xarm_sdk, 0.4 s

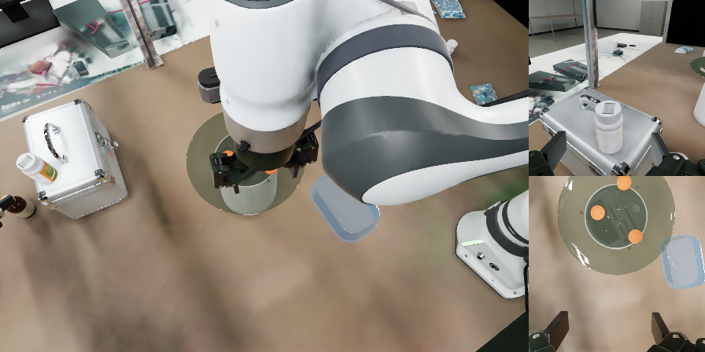R 291 -23 393, 0 -1 -100, -24 -97 1, 88. L 590 412 257, 47 -80 -36, -86 -51 0, 88. Camera 115 84 880, 34 -21 -92, -50 -86 1
right.set_servo_cartesian([290.9, -22.5, 393.2, 179.6, -0.4, -13.8])
right.set_gripper_position(847)
left.set_servo_cartesian([590.0, 411.8, 257.2, 179.9, -68.8, -59.5])
left.set_gripper_position(844)

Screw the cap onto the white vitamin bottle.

finish()
